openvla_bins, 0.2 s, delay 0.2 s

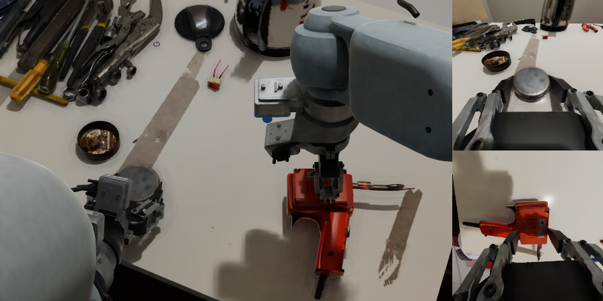R 143 52 1038, 9 54 84, 3 -84 54, 58. L -134 48 1106, 20 -48 85, 97 19 -12, 69. Camera 952, 0 -56 -83

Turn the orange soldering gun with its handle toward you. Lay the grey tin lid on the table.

129 128 129 127 142 151 102 128 128 128 128 128 128 146
